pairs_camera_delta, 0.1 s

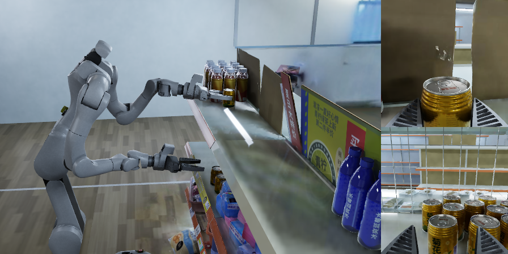R 47 194 1964, 97 11 23, 18 34 -92, 79. L 200 -160 2014, 99 14 0, -4 33 -94, 68. Camera 975, 0 -94 -34

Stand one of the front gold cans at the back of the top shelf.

R: position x=+2 y=-5 z=+3 rotation rx=+0.0 ry=+0.2 rz=-0.7 grip=+1 | L: position x=+57 y=-10 z=+12 rotation rx=+0.4 ry=-5.9 rz=-1.6 grip=-41
